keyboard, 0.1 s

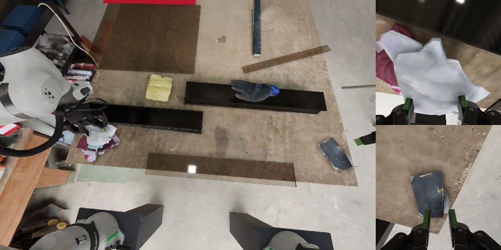R 576 555 147, 0 100 0, 96 0 28, 31. L -386 607 201, 10 95 -29, 96 -1 28, 61. Camera 675, -4 93 36, 100 4 0

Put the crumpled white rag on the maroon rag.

R> x1 L> a3 f4 s2 x40
